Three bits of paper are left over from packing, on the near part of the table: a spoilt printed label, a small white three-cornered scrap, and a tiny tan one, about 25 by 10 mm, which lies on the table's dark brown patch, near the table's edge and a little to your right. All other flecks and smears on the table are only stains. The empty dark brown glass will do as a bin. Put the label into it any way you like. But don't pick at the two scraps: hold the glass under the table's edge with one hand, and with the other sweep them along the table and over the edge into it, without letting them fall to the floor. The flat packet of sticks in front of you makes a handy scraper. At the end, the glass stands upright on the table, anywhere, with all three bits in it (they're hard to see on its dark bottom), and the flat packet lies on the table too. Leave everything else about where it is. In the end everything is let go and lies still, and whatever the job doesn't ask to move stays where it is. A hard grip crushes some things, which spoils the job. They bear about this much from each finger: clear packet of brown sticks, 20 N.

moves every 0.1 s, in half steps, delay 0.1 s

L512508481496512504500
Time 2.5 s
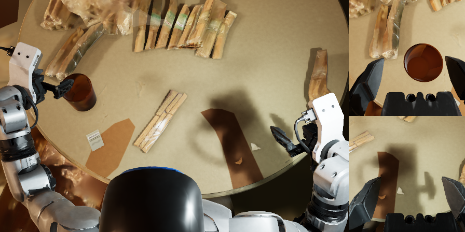C569 R561667315466562571591504540084e567663254 L425675347532563571593493465084e425660277

L524516463492524509500
L535520448490534513500
L540518447492536514500
L541518442492538514495
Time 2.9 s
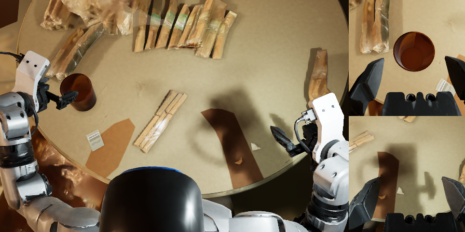C569 R561667315466562571591504540084e567663254 L429679340537569563588495453084e423661273

L541516442490538513495
L538518445490538513495
L537522447490538513500
L532532448492536512500
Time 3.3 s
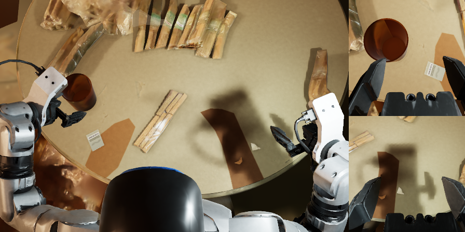C569 R561667315466562571591504540084e567663254 L436683330544575549575498434078e421661268

L530540451492536512500e486490471
L523550461493532513500e489492476
L519552471495526509500
L515550481495520506500
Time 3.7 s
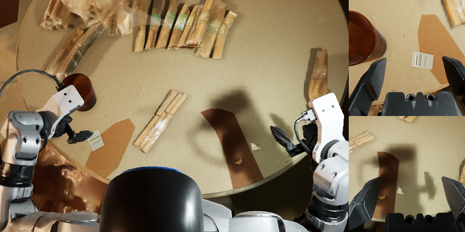C569 R561667315466562571591504540084e567663254 L441691321548581534560499420078e419660263

L508542486496514504500
L501528490497508506500
L498524493499506504500
L497522494499504504500
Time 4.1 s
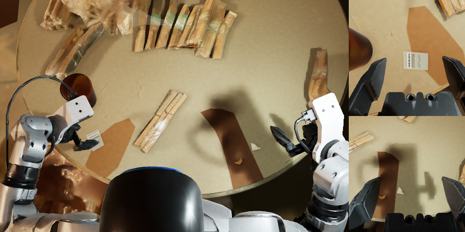C569 R561667315466562571591504540084e567663254 L444697319549583528552498414078e420662262

L497524494499504504500
L497520494499504504500
L497520494499504504500e496494499
L497520494499504504500e496494499
